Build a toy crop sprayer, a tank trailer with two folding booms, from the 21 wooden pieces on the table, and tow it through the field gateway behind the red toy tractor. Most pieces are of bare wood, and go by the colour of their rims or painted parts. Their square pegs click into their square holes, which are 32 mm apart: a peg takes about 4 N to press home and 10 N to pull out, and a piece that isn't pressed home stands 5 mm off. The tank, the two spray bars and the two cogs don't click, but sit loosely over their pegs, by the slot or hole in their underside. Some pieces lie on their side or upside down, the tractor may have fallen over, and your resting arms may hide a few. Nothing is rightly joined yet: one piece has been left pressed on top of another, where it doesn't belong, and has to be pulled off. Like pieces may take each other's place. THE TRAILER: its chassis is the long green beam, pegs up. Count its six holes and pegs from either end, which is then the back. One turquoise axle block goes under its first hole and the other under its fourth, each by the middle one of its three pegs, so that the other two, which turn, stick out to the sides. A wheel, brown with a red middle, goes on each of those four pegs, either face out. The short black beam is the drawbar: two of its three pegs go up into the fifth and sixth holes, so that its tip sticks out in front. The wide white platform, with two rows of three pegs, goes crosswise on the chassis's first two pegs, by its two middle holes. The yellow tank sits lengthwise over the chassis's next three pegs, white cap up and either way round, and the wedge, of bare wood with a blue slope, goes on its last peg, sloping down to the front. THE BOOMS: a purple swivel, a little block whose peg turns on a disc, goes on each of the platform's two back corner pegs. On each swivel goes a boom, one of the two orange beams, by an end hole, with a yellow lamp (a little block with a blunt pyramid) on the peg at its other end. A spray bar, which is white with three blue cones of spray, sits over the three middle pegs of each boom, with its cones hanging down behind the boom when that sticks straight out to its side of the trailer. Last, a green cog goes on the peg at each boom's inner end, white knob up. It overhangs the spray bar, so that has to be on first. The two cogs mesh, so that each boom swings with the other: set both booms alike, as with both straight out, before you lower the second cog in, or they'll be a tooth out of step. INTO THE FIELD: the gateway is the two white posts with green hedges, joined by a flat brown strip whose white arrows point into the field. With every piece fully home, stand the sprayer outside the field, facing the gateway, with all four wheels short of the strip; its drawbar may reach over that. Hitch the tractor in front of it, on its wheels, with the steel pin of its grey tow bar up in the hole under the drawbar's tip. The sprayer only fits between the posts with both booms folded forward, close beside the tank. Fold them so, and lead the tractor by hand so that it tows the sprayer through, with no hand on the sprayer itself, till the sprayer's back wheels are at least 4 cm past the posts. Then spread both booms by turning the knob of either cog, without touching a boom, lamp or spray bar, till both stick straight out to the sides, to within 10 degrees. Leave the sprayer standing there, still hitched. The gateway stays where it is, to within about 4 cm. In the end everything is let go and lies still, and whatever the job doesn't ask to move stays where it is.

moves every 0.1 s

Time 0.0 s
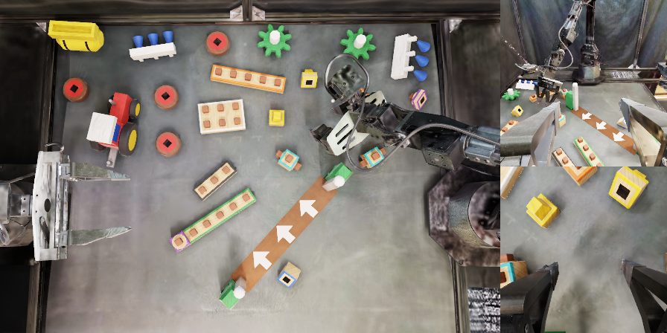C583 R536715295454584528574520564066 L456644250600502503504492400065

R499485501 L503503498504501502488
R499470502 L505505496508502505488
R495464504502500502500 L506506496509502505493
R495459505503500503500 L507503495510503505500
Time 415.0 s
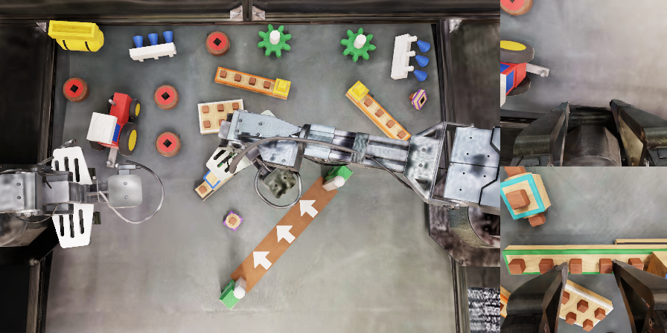C583 R492712278501600499424500435045 L433686254499600502516502401045

R498490500
R499491499
R504479501500499502490
R510468502500497501490
R522464503501494501490
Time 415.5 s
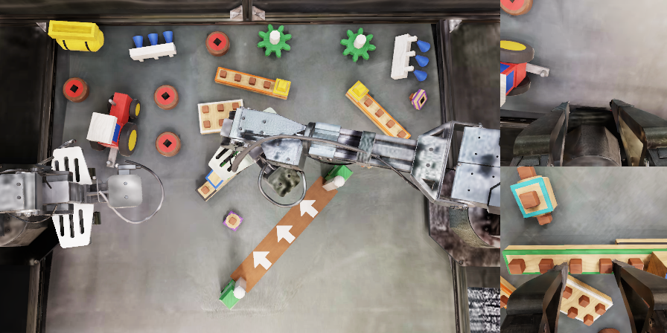C583 R493709278501600498425500434045 L433686254499600502516502401045

R532469502501491502490
R534477501501491501490
R533481500501491501490
R530483499502492501490
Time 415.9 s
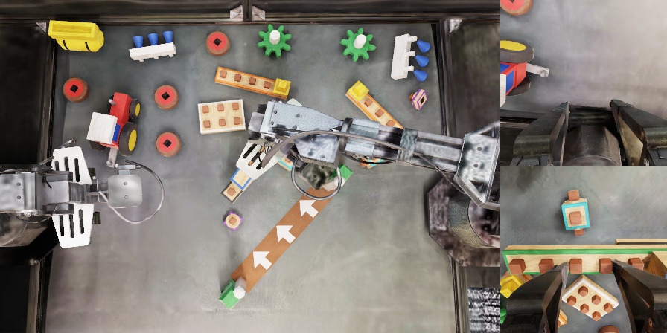C583 R504701279502600499434501425045 L433686254499600502516502401045

R526486499501493502490
R522488499501494501490
R516490500501496501490
R513495498500497501490
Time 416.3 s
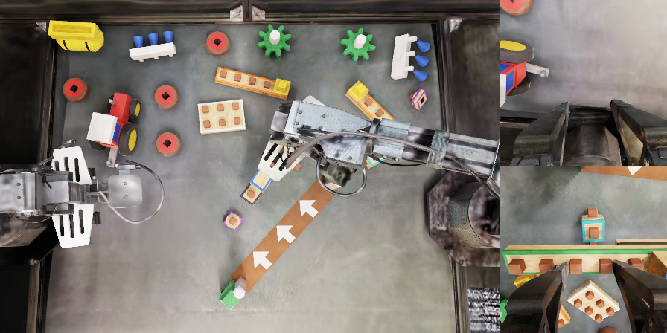C583 R512698279501600501440502420045 L433686254499600502516502401045

R511500500
R509502499500498501490
R508502499
R507501499
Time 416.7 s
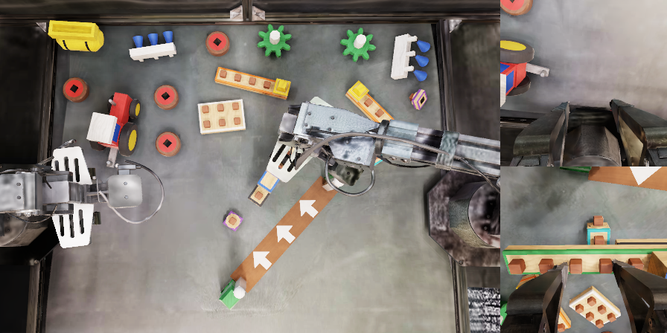C583 R515700278501600501442501419045 L433686254499600502516502401045

R507502499500498501490
R506500499
R503498499
R501497499
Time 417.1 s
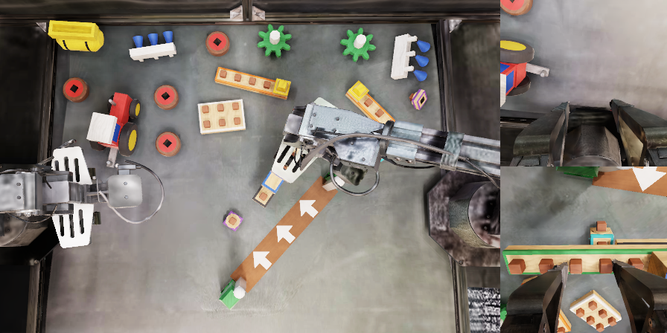C583 R517701278501600501443501418045 L433686254499600502516502401045

R500497500
R501497499
R501496500
R501497500
R501497499
R500496499
R500496500
R501497499
R500496499
R501497499
R501496500
R501497499
R501498499
R501498499
R500498499
R500498499
R501498499
R501498500
R501498500
R501498499
R500497500
R500498500
R500498500
R500497499
R500501499
R500504498499500500490
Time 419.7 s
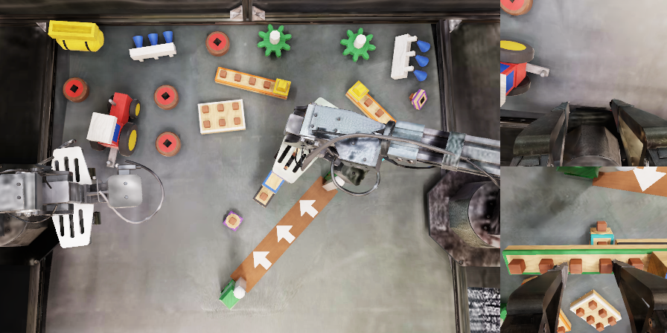C583 R517701278500600501443501418045 L433686254499600502516502401045

R501507497499499499490
R502508497
R502510497
R502511498499499498490
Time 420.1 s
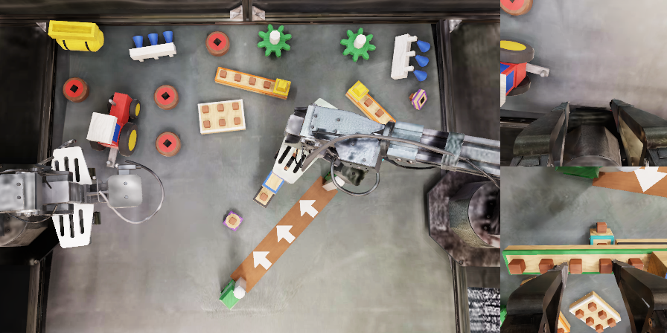C583 R517702278500600501444501417045 L433686254499600502516502401045

R501509498
R501507498
R501505498
R500504498
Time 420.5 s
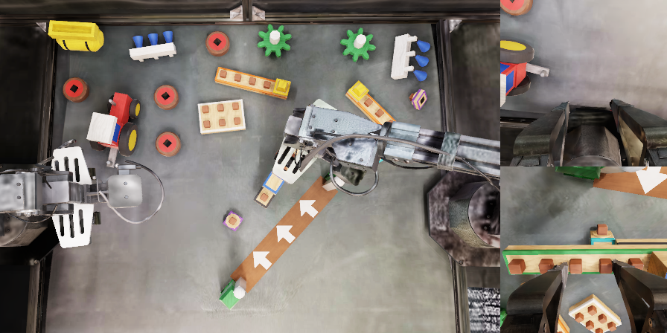C583 R517703278501600501444501417045 L433686254499600502516502401045

R501504498
R500503498
R501503498
R501505499
R501503499
R501503498
R501503499
R501505499
R501504499
R501503498
R501504498
R501505498
R500504499
R501504499
R501503498
R501504498
R501503498
R500503499
R501503499
R500502499499501499490
R498501499
R500503499
R500504499
R500506499
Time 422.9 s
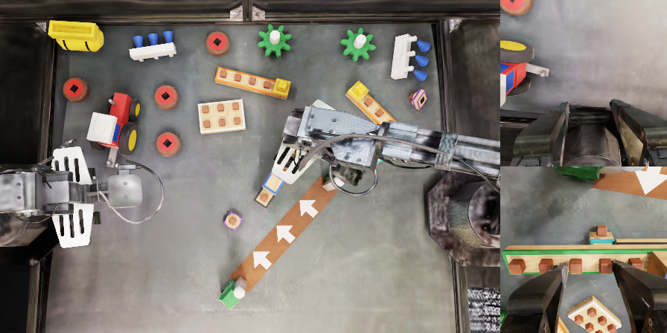C583 R517704278501600500444501417045 L433686254499600502516502401045

R501506500
R501505499
R501504499
R502503500
R502503500
R502503499
R501502499
R501503499
R502503500
R502503499
R501502499
R502502500
R502503498
R502503499
R501502500
R502503500
R502502499
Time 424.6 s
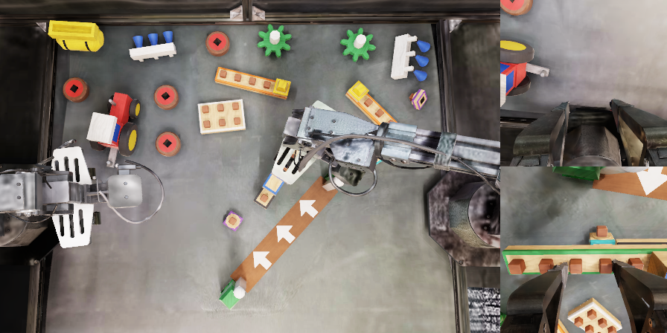C583 R517705278501600500444501417045 L433686254499600502516502401045

hold
R501502500
R501502500
R501504500
R502505500500499499490
R504509500
R506511501500499497490
R507514501500499496490
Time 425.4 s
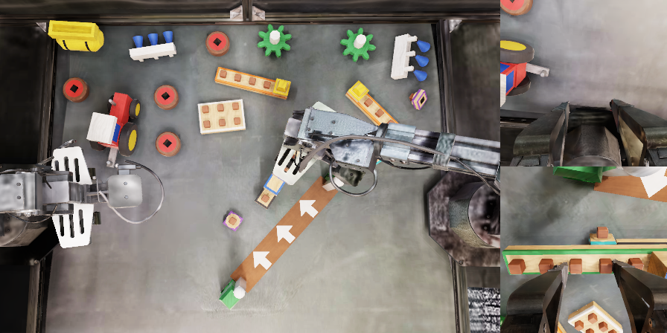C583 R518707278502600500444501417045 L433686254499600502516502401045

R509517500499499495490
R508514501500499496490
R507512500500499497490
R507511500499500497490
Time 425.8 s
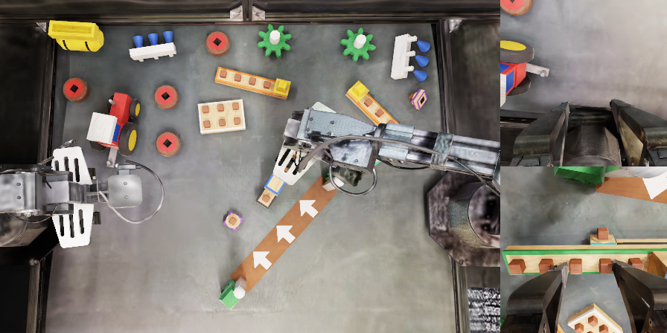C583 R518707278503600500445502417045 L433686254499600502516502401045

R508511500500499496490
R507512500500500496490
R502503500500500499490
R495493499500500502490
R496494500
R497496500
R497496499
R497496500
R497496500
R496495500
R497496500
R498496501
R498496501
R496495500
R496495500
R497496500
R497496501
R497496499
R497496499
R497497500
R497496500
R498497501
R497496502
R498497501
R498497500
R498497501
R498498501
R498496501
R498498500
R498497500
R498497500
R498497500
R498497501
R500483502500504502490
R500468504500508502490
R504467506500514502490
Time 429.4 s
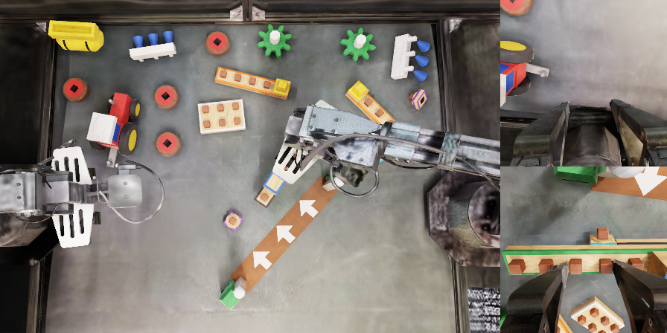C583 R518703278502600500442501419045 L433686254500600502516502401045

R508474509500519502490
R511481510500521501490
R511483510499521501490
R512484509499521501490
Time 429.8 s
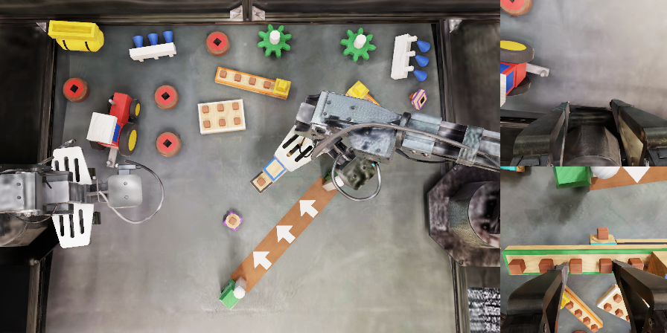C583 R522696281502600499422501438045 L433686254499600502516502401045

R512485508500522501490
R513488507500522501490
R513489507499521500490
R514493507499521500490
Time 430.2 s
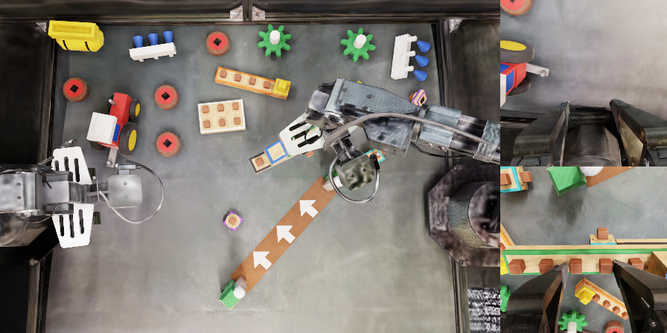C583 R526691285501600499408500461045 L433686254499600502516502401045

R514494507499522500490
R513496507499522500490
R514497506499521500490
R514498506500521500490
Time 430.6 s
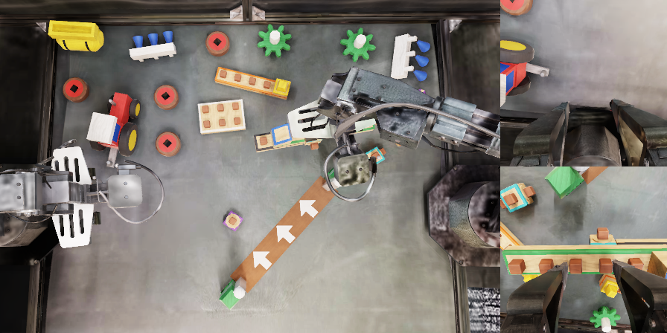C583 R530690288500600498401500487045 L432686254499600502516502401045

R514500506500521500490
R514500506499521500490
R515501505499522500490
R514502505499522500490
